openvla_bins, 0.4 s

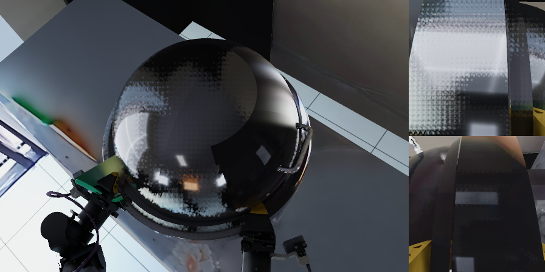R 118 164 751, 11 -91 41, 12 42 90, 68. L -192 96 829, 54 -77 33, -13 -47 -87, 69. Camera 995, -13 -43 -89

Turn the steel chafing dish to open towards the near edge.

117 134 127 130 136 142 74 125 117 135 131 135 142 74
